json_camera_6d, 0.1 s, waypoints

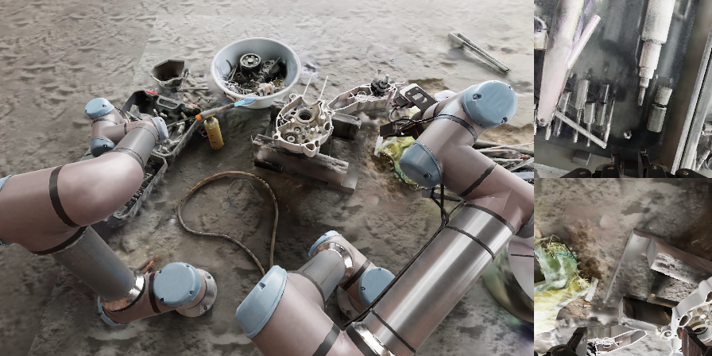R 364 -119 758, 0 0 100, -100 -1 0, 88. L -479 -63 1125, 15 50 85, 17 -86 48, 18. Camera 1028, -1 -49 -87
{"right": {"position": [0.364, -0.119, 0.758], "rotation": [-0.006, 1.000, 0.001, -1.000, -0.006, 0.004], "gripper": 0.088}, "left": {"position": [-0.479, -0.063, 1.125], "rotation": [-0.974, -0.071, 0.213, 0.167, -0.863, 0.477], "gripper": 0.018}}

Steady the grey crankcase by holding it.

{"right": {"position": [0.364, -0.119, 0.758], "rotation": [-0.006, 1.000, 0.001, -1.000, -0.006, 0.004], "gripper": 0.088}, "left": {"position": [-0.480, -0.065, 1.123], "rotation": [-0.976, -0.069, 0.209, 0.163, -0.863, 0.479], "gripper": 0.018}}
